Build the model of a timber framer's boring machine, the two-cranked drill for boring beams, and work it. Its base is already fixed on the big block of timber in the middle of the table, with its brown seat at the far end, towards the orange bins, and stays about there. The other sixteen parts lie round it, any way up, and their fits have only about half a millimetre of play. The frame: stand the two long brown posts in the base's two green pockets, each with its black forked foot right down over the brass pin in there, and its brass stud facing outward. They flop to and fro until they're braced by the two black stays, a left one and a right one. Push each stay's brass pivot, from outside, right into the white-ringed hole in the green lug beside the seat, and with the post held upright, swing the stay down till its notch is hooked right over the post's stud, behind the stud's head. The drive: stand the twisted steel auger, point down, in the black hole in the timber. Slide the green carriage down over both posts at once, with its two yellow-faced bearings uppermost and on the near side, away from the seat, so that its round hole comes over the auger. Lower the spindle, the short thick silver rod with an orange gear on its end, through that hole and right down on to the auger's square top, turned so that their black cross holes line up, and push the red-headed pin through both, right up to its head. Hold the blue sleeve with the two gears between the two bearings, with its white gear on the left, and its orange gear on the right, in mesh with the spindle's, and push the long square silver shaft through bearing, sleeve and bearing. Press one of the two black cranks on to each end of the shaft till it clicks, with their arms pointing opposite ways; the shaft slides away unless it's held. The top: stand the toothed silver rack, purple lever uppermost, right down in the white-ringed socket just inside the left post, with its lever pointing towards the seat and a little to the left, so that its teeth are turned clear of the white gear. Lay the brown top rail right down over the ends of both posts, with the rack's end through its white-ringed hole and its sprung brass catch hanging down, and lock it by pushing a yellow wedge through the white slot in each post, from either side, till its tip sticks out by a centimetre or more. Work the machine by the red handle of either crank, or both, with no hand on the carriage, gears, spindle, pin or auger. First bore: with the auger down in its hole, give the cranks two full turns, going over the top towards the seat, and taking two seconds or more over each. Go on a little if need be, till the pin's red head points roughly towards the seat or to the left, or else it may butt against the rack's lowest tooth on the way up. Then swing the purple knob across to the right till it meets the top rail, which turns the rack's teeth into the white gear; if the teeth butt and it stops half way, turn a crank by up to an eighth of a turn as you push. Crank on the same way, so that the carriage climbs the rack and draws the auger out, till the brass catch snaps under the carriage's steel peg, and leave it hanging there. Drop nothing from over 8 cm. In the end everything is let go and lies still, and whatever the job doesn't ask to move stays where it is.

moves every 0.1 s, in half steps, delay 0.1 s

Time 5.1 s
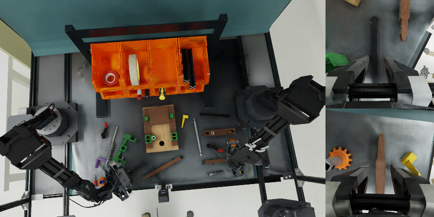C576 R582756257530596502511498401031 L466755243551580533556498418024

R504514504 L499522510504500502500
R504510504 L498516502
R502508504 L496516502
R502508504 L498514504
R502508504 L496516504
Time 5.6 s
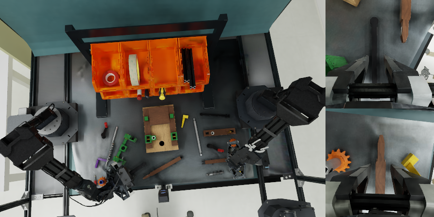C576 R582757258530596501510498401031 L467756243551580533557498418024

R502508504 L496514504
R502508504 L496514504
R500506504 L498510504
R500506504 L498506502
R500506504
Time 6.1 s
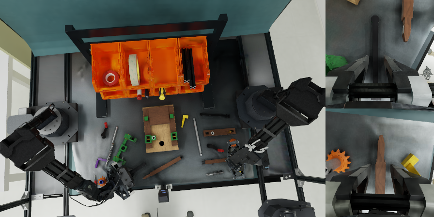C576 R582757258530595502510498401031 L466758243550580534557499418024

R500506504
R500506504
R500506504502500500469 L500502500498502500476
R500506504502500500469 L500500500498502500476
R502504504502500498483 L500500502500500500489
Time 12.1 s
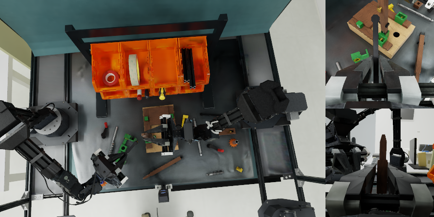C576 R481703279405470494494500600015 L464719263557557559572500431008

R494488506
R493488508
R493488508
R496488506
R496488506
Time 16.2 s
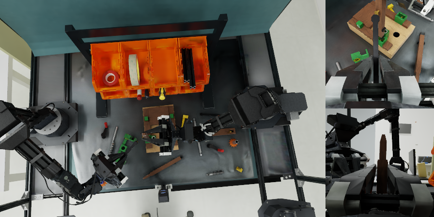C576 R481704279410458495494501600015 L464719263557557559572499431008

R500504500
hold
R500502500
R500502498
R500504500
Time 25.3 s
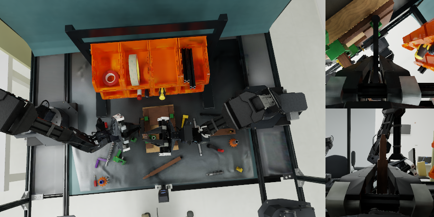C576 R481710278410456496495501600015 L476733292582540542488441580008

L506500498
L506500498
L506500498
L504498498
L504498498
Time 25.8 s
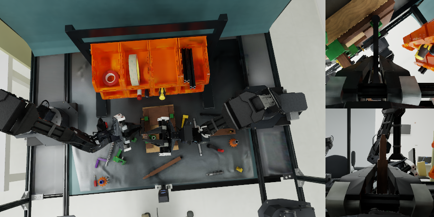C576 R481710278410456496495501600015 L476733292582540542488441580008

L504498498
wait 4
L504500500
L510500501
L512500501
L514500501
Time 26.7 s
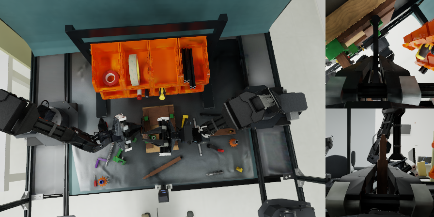C576 R481710278410456496495501600015 L478733292582540542488441580008

L512502501
L512502501
L508500501
L504500498
hold
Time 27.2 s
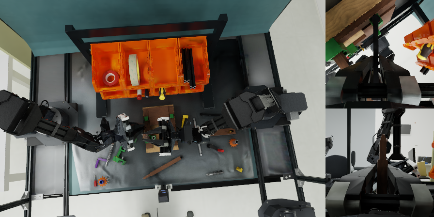C576 R481710278410456496495501600015 L480733292582540542488441580008

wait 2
R499500510 L500502494502498500493
R499498520500502500490 L501500486506498500493
R499496518 L501500488
R497496518 L501500492
R497496518 L501502490504502500493
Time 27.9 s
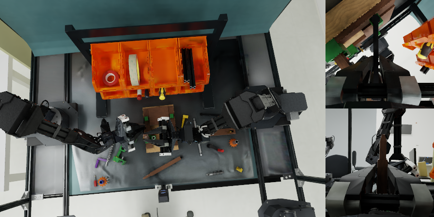C576 R481710278410456494494500600015 L480733292581539544487439578008

R497494516 L501502488508502501493
R497496516 L501502486510502501493
R497496518 L499502486510502501493
R497496516 L501502488510502501493
R497496514 L501502488508502501493
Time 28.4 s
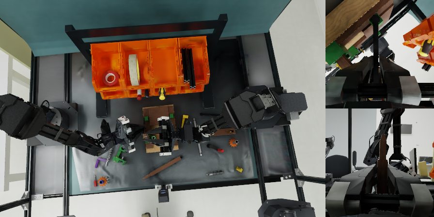C576 R481710279410456494494501600015 L480734291581537546488434574008

R497496514 L499502486508502501493
R497496512 L499502488508502501493
R497496514 L501502486510502501493
R497494514 L501502486510502501493
R497494512 L501502488508502501493
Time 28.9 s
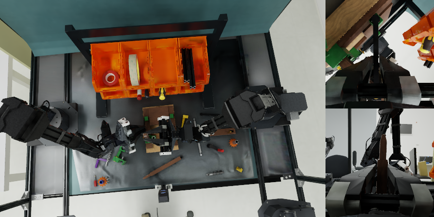C576 R481710279410457494493501600015 L481735290580534549488429570008

R497494514 L501502488506504500493
R498496506 L501502492
R498502498500502502490 L500504498502502502493
L500502498
L500502496
L500502496
L500502494
L500502496
L500502496
L500502496
L500502496
R498500498500502502514 L500502496502504502514
R498500498500500502512 L500502496502504502512
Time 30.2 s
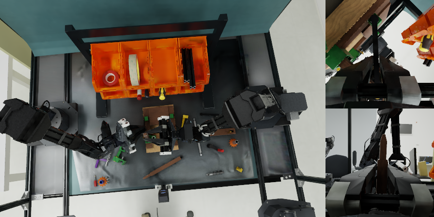C576 R481710279410457495494500600016 L481735290580533550487428568009

R498502498500500500509 L500502494500502500508
R501504484
R501504478
R501504478
R529506486 L475486482
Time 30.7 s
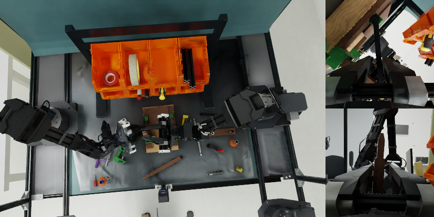C576 R480710282410456497496501600026 L481735290580533550488427568018

R559506492500494500500 L452470467500502498500
R571518517509494481500 L454454443514522505500
R569520543517496463500 L464450433525538512500
R584534560526496446529 L485458431541542519537
R604552567531494434529 L499468426551542523537
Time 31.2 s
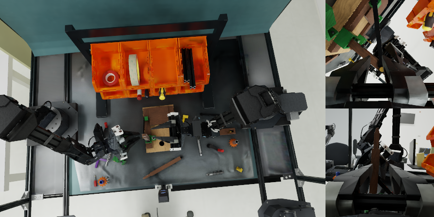C576 R491715284405471491493494600032 L475728280585532541501420560025

R615564542519484425517 L507488424560540528524
R617570516505478422500 L515498425562538528506
R611564483493476421500 L515508427564534528500
R607558465485478423500 L515512431566532529500
R612554474487486423500 L515512429564532528500
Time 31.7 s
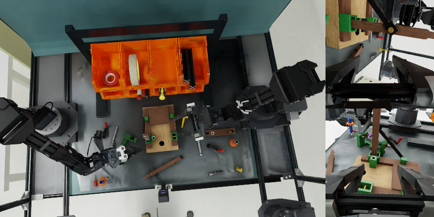C576 R513727289406526478476497597055 L477727265588535531534406510054

R621556488493492423500 L513514433564530528500
R632552511503500428500 L511520433564530530500
R636550531509506430500 L511522433564530530500
R643548552515514433500 L508524434564530530500
R644544568518522435500 L506526434564530530500
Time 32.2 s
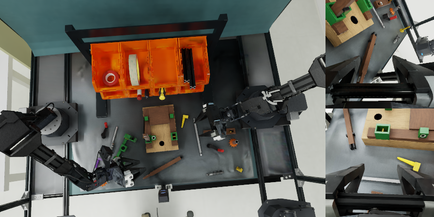C576 R539736290432569476479514597055 L480731251586541529550428452054

R637538583526526444500 L504532436562530532500
R630534591531528450500 L504536438562530534500
R585544570525520464500 L504546444558526536500
R545554547518512475500 L503550450554524538500
R518542523509506487500 L507558482538510533500
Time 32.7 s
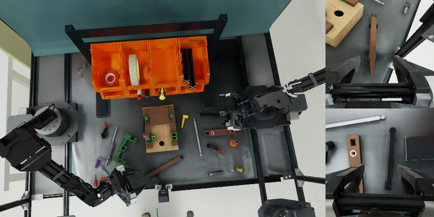C576 R563743305458591497501504600055 L481741239581550532547478415054

R513526513507502490500 L513562509524496528500
R510514507504500494500 L513538515509492515500
R510512505504500494500 L511512513502494506500
R510514507504500494500 L508494505
R510512505502498494500 L506492500
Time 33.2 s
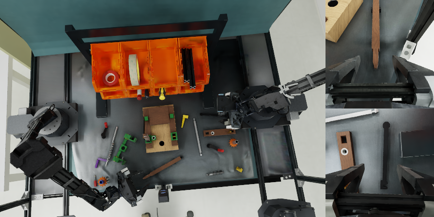C576 R564746307460592500504501600055 L482751238573557539548499412054

R508510503 L504492500
R506506502 L504490498
L504490500
L504492500
L504492500
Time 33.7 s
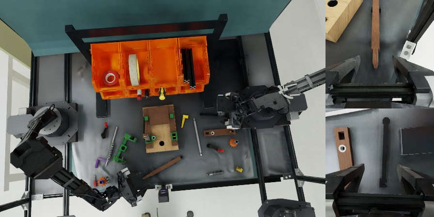C576 R565747308462593501503501600055 L483751239573557539548499412054

L502492498
L502494498
L502492496
L500494498
L500494498
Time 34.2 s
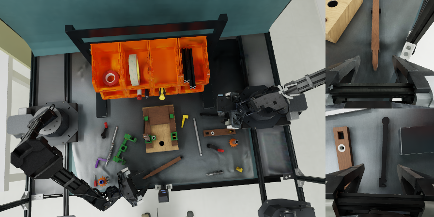C576 R565747308462593501503501600055 L483750239573557539548498412054

hold
hold
hold
hold
R492518503500502500469 L513510509500498498476
R485534507502502502469 L527520518500498498476
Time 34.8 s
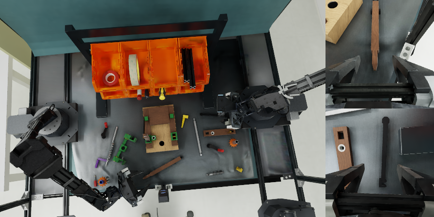C576 R565748308462593501503500600049 L483750238573557538548498412050

R483544509502502502481 L534530526500498500486
R484542505 L536544531
R486534503 L528542524
R490528501 L521538517
R494518500 L513530513
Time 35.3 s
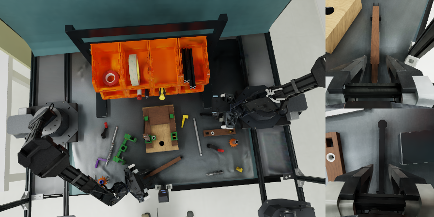C576 R561756309462592502505500600024 L490753242573556538549496413032

R496514500 L507528511
R502508502 L503524508
L500522506504500502500
R504500502 L498520506
L498522506
